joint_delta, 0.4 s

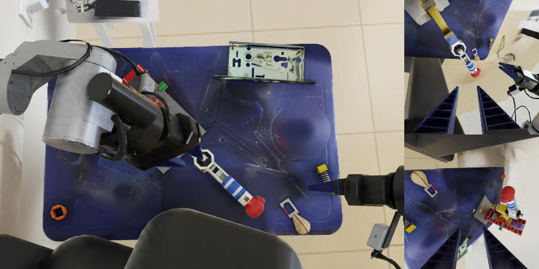R joints -22 -70 26 -98 -117 74 84, 271 -195 199, -21 70 -69, -21 65 73, 39. L joints -71 75 -47 -138 101 68 -26, 242 49 336, 3 -45 -89, 56 -73 39, 32. Camera 138 -1 1166, 18 5 -98, 28 -96 0

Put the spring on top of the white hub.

R303573614589635609559499 L500500500500500500500499
